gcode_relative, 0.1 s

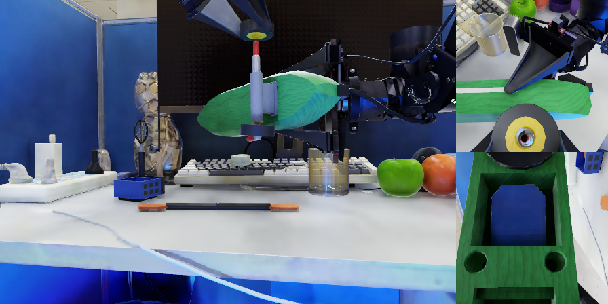R 463 -93 160, 19 98 -2, -10 0 -100, 76. L 421 -48 254, 38 -64 -66, -83 -55 5, 44. Camera -33 -16 111, 100 0 -4, 0 -100 0

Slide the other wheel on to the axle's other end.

T1 G91 G1 X0.0 Y0.0 Z-0.5 A-0.1 B0.2 C0.0 S34.6
T2 G91 G1 X0.2 Y0.7 Z-0.8 A-0.1 B0.1 C-0.1 S0.0
